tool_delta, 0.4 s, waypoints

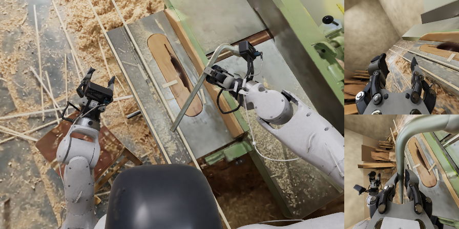R 162 770 357, -59 48 65, 65 76 3, 17. L -167 778 338, 18 3 98, 87 47 -17, 59. Camera 1002, 6 96 27, 100 -6 0

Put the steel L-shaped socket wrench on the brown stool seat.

R487422624498517502483 L524578521504509523499
